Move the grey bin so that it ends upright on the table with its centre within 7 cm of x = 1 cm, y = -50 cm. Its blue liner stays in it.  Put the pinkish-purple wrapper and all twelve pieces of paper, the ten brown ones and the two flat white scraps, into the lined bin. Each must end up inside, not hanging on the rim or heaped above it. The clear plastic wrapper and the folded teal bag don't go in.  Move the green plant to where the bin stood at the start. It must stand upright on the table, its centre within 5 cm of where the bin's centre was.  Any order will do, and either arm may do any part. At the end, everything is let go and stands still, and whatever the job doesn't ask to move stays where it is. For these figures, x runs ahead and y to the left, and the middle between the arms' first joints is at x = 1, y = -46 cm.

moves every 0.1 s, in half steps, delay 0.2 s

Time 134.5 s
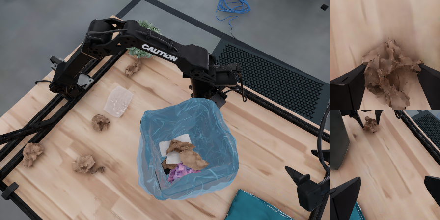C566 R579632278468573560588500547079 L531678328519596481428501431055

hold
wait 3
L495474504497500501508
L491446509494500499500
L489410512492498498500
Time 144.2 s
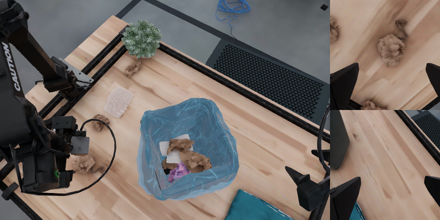C566 R579632278468573560588500547079 L432654283502600500507499400079

L495508502
L495504502
hold
hold
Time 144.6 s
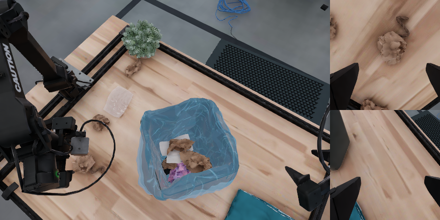C566 R579632278468573560588500547079 L430656283501600499507499400079

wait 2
L513520496500512500500
L527540491499524502500
L529558492502524501500
L519558494500518500500
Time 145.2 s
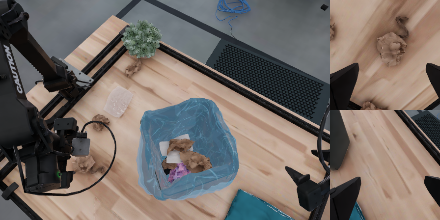C566 R579632278468573560588500547079 L433660282501600499500499400079

L512552495500512500500
L506542496500506500500
L503534499
L500528500
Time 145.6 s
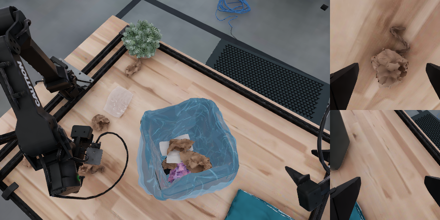C566 R579632278468573560588500547079 L435670281500600499490499400079

L498522499
L500518500
L499516502
L500514500
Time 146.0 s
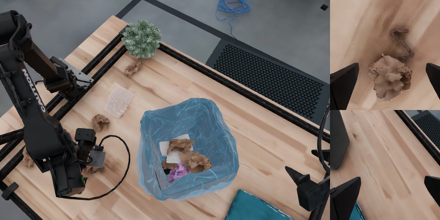C566 R579632278468573560588500547079 L435674281500600499491499400079

L499512502
L500510500
L500510500
L500510500
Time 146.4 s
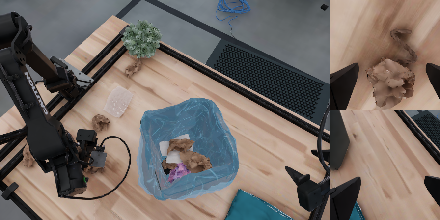C566 R579632278468573560588500547079 L435677281500600499491499400079

L499506502
hold
hold
hold
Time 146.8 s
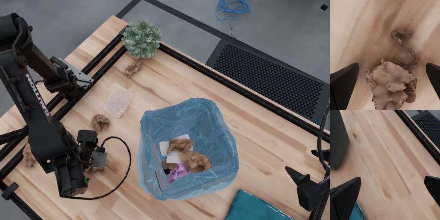C566 R579632278468573560588500547079 L435678281500600499491499400079

L500500500500500500460
L500500500500500500460
L500502500500500500460
L500500500500500500460
